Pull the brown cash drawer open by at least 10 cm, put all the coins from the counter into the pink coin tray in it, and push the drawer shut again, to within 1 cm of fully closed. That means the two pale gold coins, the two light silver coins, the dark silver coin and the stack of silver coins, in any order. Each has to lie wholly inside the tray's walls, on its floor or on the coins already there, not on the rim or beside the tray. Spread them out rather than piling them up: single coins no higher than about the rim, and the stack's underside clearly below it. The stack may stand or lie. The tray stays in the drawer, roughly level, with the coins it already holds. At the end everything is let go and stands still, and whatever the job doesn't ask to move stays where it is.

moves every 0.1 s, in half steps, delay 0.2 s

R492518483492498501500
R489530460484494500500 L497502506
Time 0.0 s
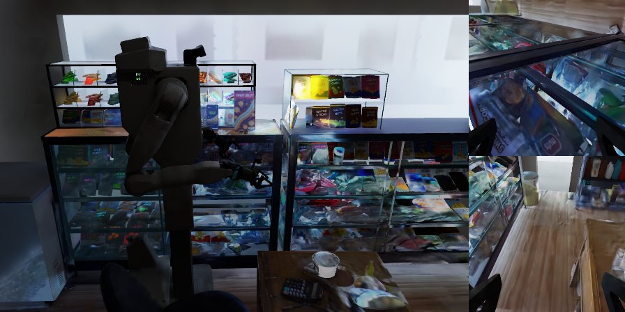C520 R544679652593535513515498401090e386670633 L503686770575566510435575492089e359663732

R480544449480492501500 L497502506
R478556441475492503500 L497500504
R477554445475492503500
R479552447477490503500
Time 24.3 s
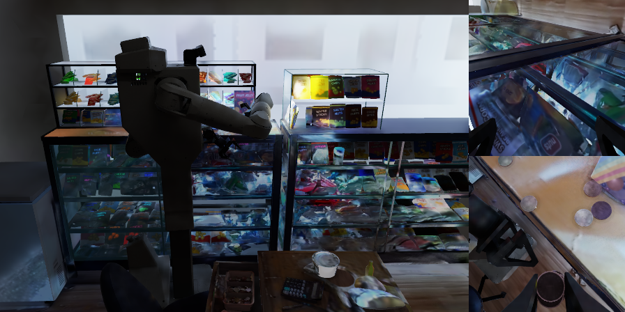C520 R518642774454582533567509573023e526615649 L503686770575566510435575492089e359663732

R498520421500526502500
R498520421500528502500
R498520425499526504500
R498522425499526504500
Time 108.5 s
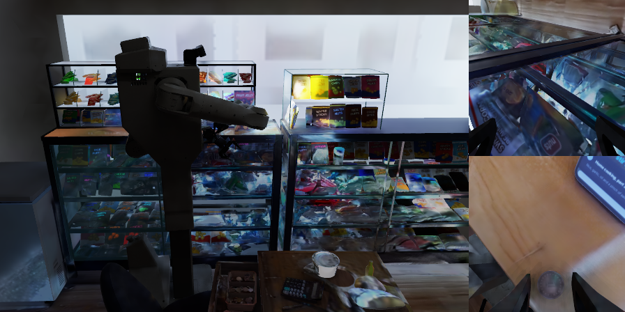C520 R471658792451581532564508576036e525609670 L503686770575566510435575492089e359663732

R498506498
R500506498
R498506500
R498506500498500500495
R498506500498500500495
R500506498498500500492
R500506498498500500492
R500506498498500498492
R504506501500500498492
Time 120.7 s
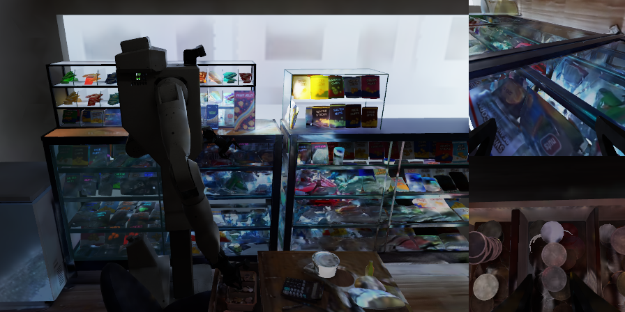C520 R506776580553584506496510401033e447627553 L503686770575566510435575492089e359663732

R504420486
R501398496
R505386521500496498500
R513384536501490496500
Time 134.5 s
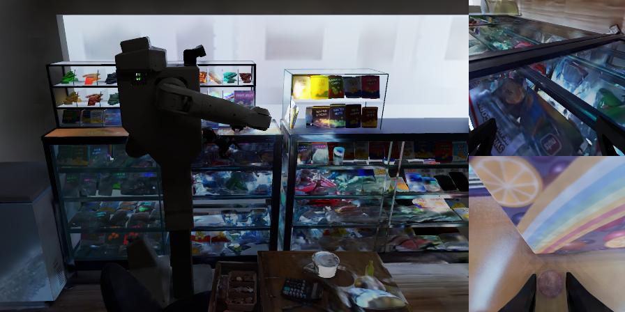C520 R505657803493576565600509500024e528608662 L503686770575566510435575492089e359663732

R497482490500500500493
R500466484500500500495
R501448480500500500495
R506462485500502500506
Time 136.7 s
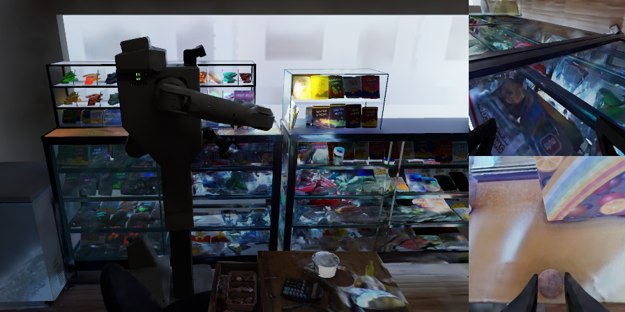C520 R503647787492577564599510500024e531603647 L503686770575566510435575492089e359663732

R516494425500514500500
R512502425500514502500
R510506423500514502500
R514504425500514502500
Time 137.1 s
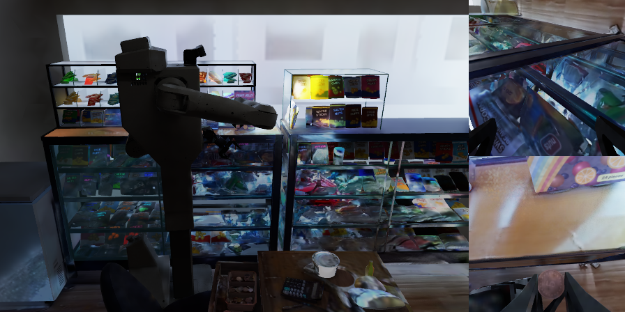C520 R507645773499577564599508492024e531600633 L503686770575566510435575492089e359663732

R514506425499514504500
R516510425500514502500
R512512423500514502500
R512512425500516502500
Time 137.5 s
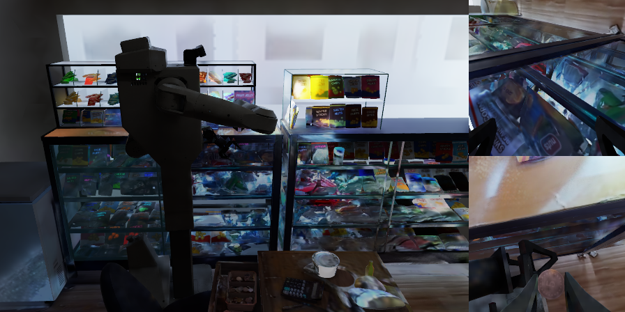C520 R509645760503577564598509484024e529601620 L503686770575566510435575492089e359663732

R512518425499516504500
R510524427499514504500
R512526427497514504500
R512530427498514502500e457532428
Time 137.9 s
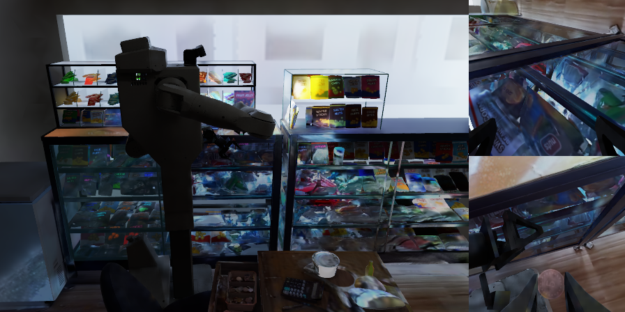C520 R512647746509577563596510474024e524602605 L503686770575566510435575492089e359663732

R511530429500516500500e451538427
R505540428499516504500
R507540430499514504500
R511540433500514502500
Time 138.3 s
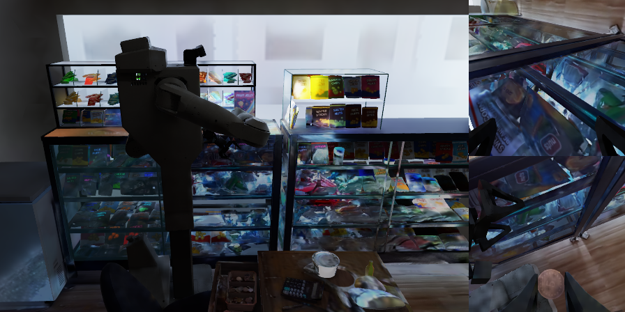C520 R513653732513578561593512465024e516606592 L503686770575566510435575492089e359663732

R513538433498514500500e444530438
R507542434498514502500e437536439
R499554431497516506500
R503550432499516504500
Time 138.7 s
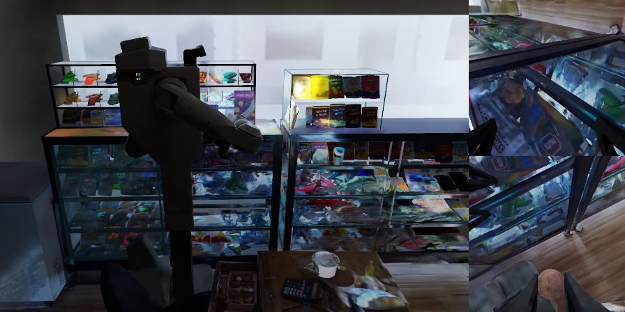C520 R516661718520579558589511455024e506609579 L503686770575566510435575492089e359663732

R507544432500516502500
R505544432498516502500e434520449
R503542434498518502500e432524451
R491552430499518504500e428520450
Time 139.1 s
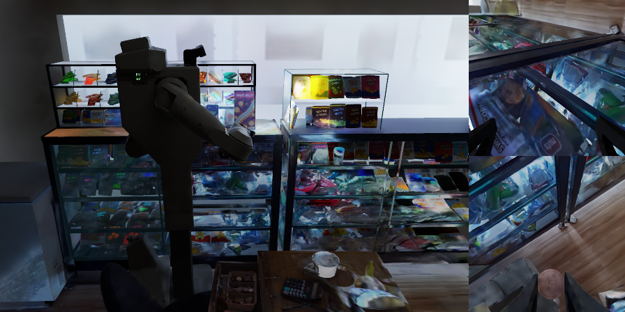C520 R519669706526579555583511446024e495612569 L503686770575566510435575492089e359663732

R490554426499516504500
R497546429498516502500
R497542433498514502500
R494540435498514502500e440498462
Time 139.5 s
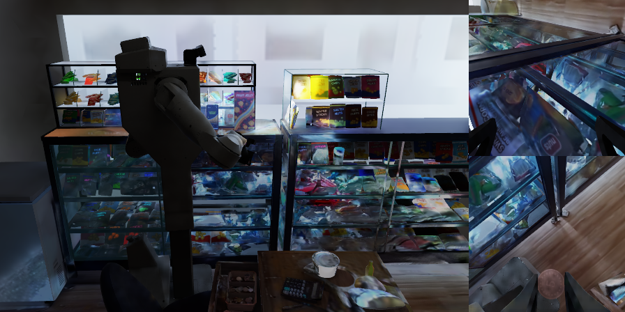C520 R519676694530580552577512437024e484613561 L503686770575566510435575492089e359663732

R493542432500514502500e438498464
R485552427499514504500
R488550424497514504500
R495544429498514502500
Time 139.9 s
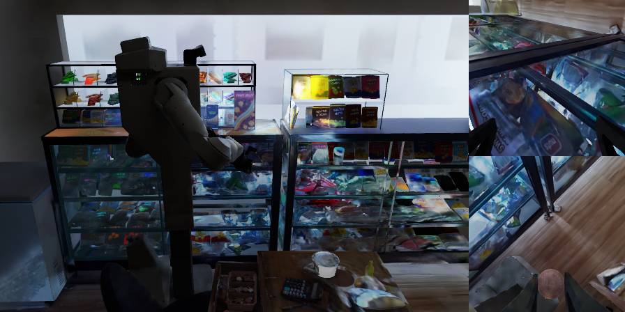C520 R517684681535580549570512430024e474611554 L503686770575566510435575492089e359663732

R493542432498512502500
R491542430498512502500
R487544430498512502500
R491542430498512502500e453484478
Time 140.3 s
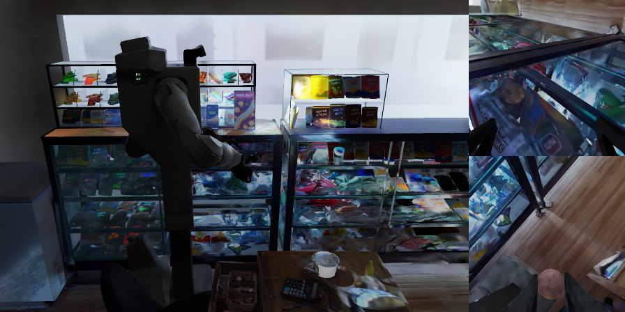C520 R517690670538580545565512425024e466607549 L503686770575566510435575492089e359663732

R489542430498512502500e454486480
R481546427499512504500
R480550423497514504500
R485544427498514502500
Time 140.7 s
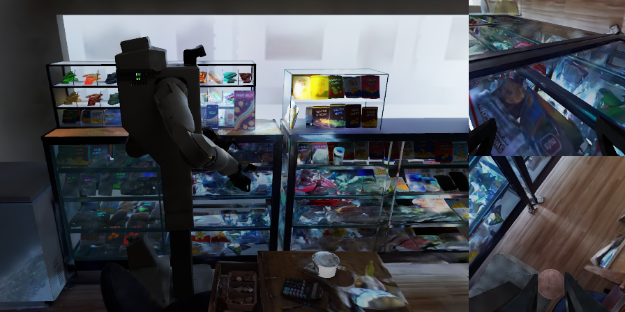C520 R516698657541581542558512420024e459604545 L503686770575566510435575492089e359663732

R487540434498512500500
R485540433498512502500
R485542429498512502500
R487540432498512502500
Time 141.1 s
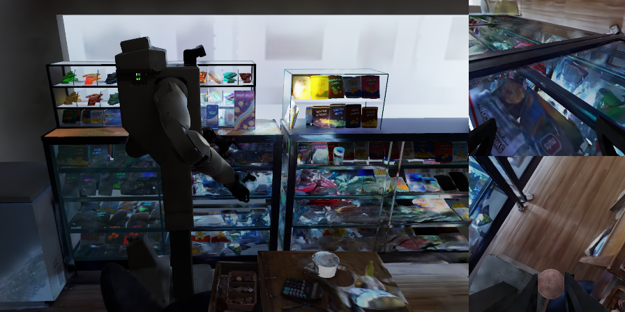C520 R514705644545581537550511414024e453600542 L503686770575566510435575492089e359663732

R485540429498514502500
R485540431500514502500
R485540431499514504500
R485542431497514504500
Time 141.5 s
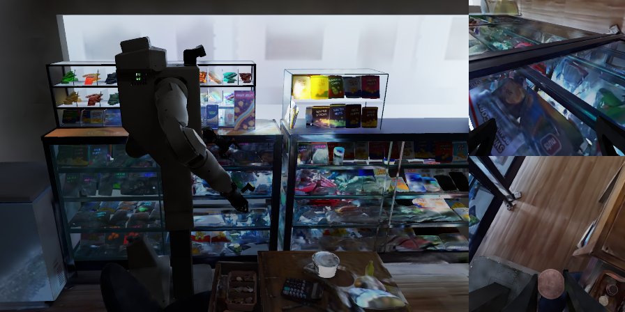C520 R513712631548581533543511410024e450597541 L503686770575566510435575492089e359663732

R485540431498512502500
R483540433498512502500
R483540431498514502500
R485540431500514502500
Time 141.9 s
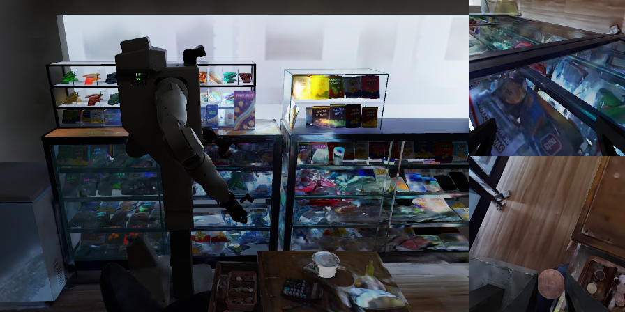C520 R511720618550582527534510407024e448595540 L503686770575566510435575492089e359663732

R485540433500514502500
R485540431498514502500
R483540433498512502500
R485540433498512502500
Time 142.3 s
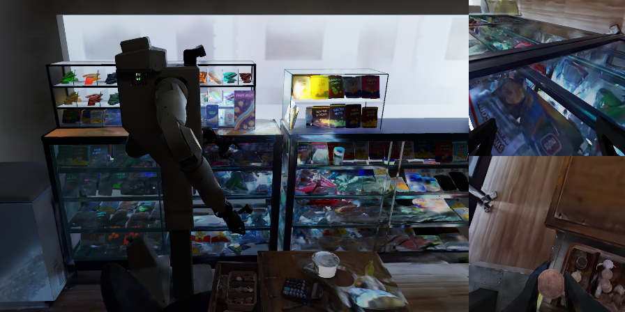C520 R510727605552583522525510404024e446594540 L503686770575566510435575492089e359663732

R485540433498514502500
R484540435500514502500
R482540439500512502500
R482542439500512502500e490518503
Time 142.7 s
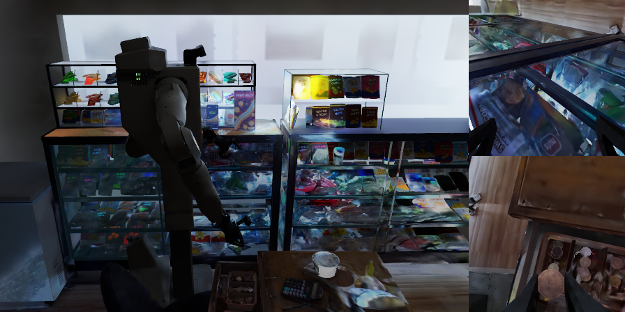C520 R508734591553583516515509402024e445595540 L503686770575566510435575492089e359663732

R484544439500514502500e490520503
R475550432499516504500
R471564426499518504500
R475564432497516504500
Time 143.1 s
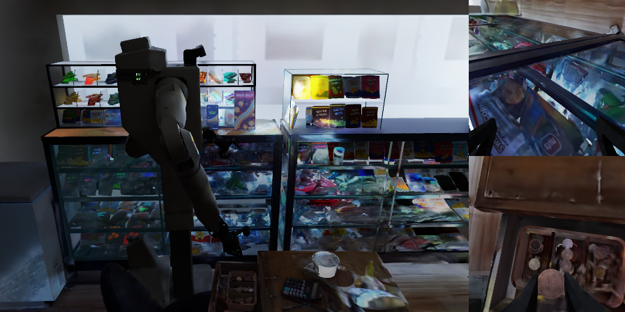C520 R507740580554583512506510401024e445598540 L503686770575566510435575492089e359663732

R482560451499512504500
R492562467502508502500
R494568471
R494570471500504500500e493562519
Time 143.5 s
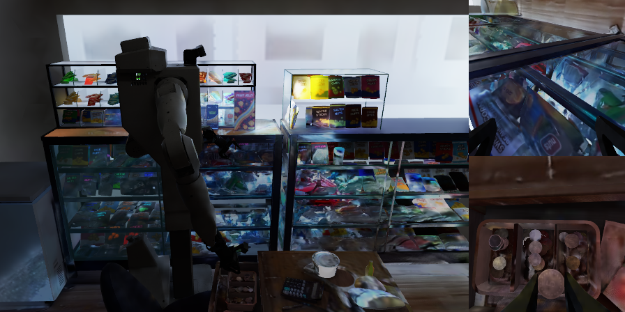C520 R504752567553585505497508400024e445604542 L503686770575566510435575492089e359663732

R494572481e493566523
R486576486e493566525
R483572494
R490554503
